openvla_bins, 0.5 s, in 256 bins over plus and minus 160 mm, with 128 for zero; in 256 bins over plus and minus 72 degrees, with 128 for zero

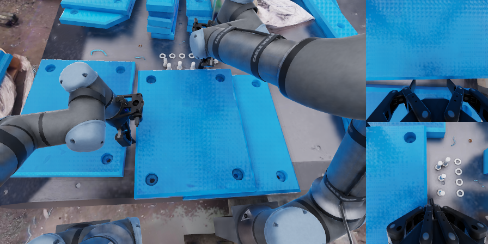R 75 -230 867, -31 45 84, -7 -89 45, 0. L -173 31 741, 20 43 88, 7 89 -45, 87. Camera 753, 5 -42 -91

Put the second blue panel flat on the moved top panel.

149 128 129 128 128 127 0 150 128 129 128 128 128 254
